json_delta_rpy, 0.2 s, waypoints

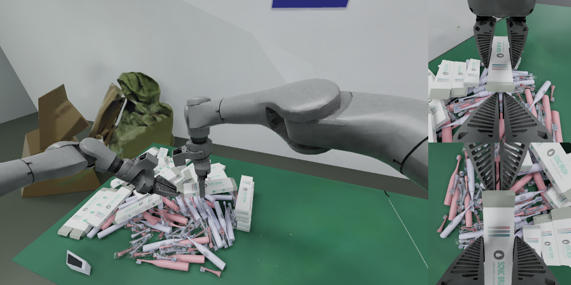R 556 80 187, 1 1 -100, 98 20 1, 63. L 535 178 185, 15 -70 -70, -98 -21 0, 7. Base. Camera 54 23 733, 84 1 -54, 1 -100 0

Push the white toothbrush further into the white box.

{"right": {"position": {"x": -0.2, "y": -0.1, "z": 0.1}, "grip": 0.49}, "left": {"position": {"x": 0.9, "y": -5.2, "z": 0.1}, "grip": 0.07}}
